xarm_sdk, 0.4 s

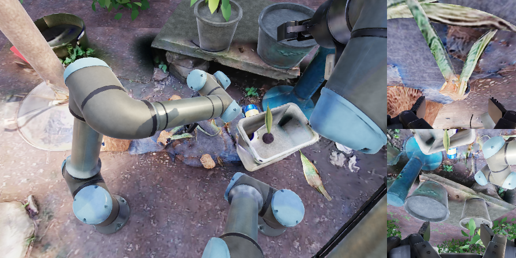R 258 -231 683, 71 -6 -70, -4 99 -13, 73. L 371 77 93, -33 63 -70, -88 -47 0, 87. Camera -149 1 986, 50 -1 -87, 1 -100 2
right.set_servo_cartesian([258.3, -230.9, 682.6, -169.7, 44.5, -170.5])
right.set_gripper_position(711)
left.set_servo_cartesian([370.8, 77.3, 92.5, -179.6, 45.3, -61.9])
left.set_gripper_position(844)

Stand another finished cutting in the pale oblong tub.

right.set_servo_cartesian([258.6, -230.9, 682.5, -169.7, 44.4, -170.6])
left.set_servo_cartesian([347.6, 115.0, 49.4, -180.0, 45.0, -62.2])
left.set_gripper_position(849)
